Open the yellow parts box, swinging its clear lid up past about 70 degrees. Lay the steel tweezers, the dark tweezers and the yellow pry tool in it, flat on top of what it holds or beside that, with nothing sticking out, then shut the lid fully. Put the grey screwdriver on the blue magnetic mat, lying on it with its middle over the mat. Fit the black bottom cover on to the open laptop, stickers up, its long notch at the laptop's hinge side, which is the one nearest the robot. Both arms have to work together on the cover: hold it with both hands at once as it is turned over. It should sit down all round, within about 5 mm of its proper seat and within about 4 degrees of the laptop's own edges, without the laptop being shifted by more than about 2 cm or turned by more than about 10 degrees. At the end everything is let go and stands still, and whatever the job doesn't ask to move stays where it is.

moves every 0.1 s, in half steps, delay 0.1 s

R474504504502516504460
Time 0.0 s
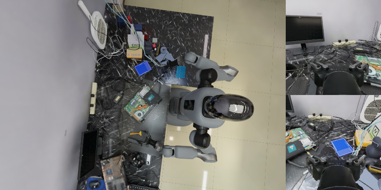C586 R538824340419558490488501599102e681783313 L486820179413527541543499590102e643790147

R448510508503530508460
R436506497501532510460e470544472
R436506499501534510460e467542483
R437508495501532510460
R436510497501532510460
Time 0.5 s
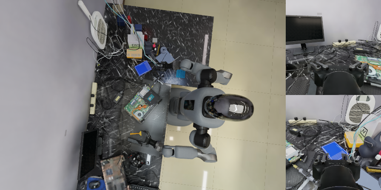C586 R524827344417553518520497598033e674793306 L486820179413527541543499590102e643790147

R434512499501534510468e437558467
R434512499501534510482e434554477
R436514499501530510500
R436514503503532510500
R438518507503532508500e418546474
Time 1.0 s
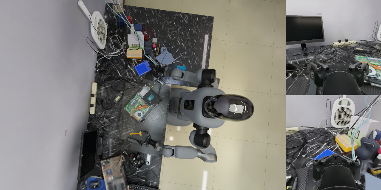C586 R509829348424545547550495586000e656806296 L486820179413527541543499590102e643790147

R438520505501530510500e420542508
R439520513505528508500
R441524513505528508500
R443524516507528508500e411530521
R445530518506526506500e410526527
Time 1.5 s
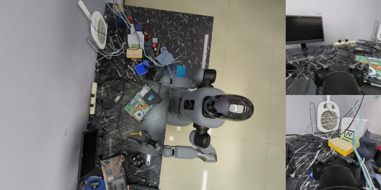C586 R495834353437537569573498568000e635816295 L486820179413527541543499590102e643790147

R446530524508524505500
R448530528508524505500
R454532528506524506500e414510523
R460526523506518504500e424506530
R468520521506514502500
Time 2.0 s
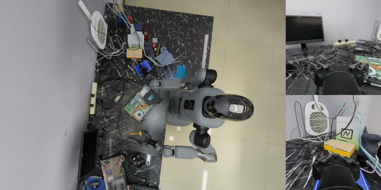C586 R484840360452528583586498551000e615820299 L486820179413527541543499590102e643790147

R481512512504508502500
R485510507502506502500e471498536
R487512511502508502500e468498547
R481504512506506502500
R487506507504506502500
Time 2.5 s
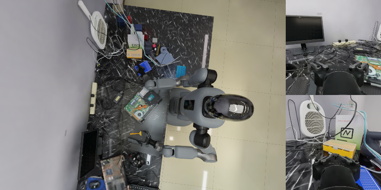C586 R480843364458525587590498544000e605820306 L486820179413527541543499590102e643790147

R490506507e474496532
R490506507500504502500e475494540
R489500509504504502500
R488504505502506500500
R492504505
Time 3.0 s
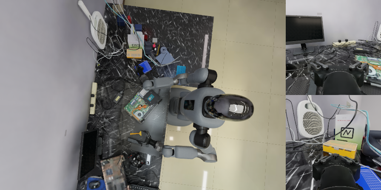C586 R478844365461523589592499540000e600819310 L486820179413527541543499590102e643790147

R496500502e489496519
Re496496520
R498496500
hold
hold
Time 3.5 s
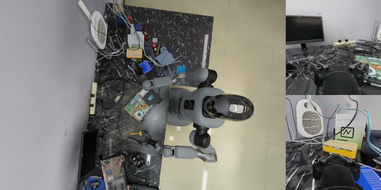C586 R477844366462523590592499539000e597818312 L486820179413527541543499590102e643790147

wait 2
R492506523502502502500
R485512543
R490510547
R495506539
R496502528e492494529
R500500524e494494531
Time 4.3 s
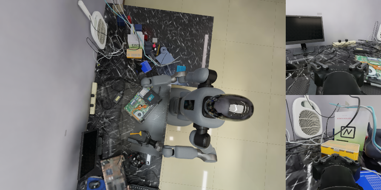C586 R475847374463523590592499538000e595817315 L486820179413527541543499590102e643790147

R499492514
R500492504
R500486502
R500482504
R501476512
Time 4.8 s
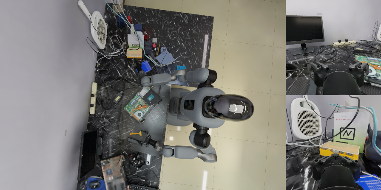C586 R475844376463522590592499538000e595817319 L486820179413527541543499590102e643790147

R502474520
R502466526
R502460528
R501456536496496498500
R501458542494492496500
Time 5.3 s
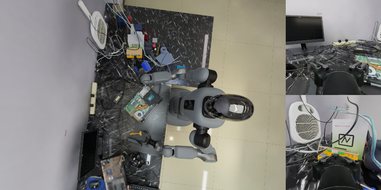C586 R475837382462525589592498539000e596816324 L486820179413527541543499590102e643790147

R504462548492488497500
R504472546492486497500
R504480532496492498500
R504490526
R500498524
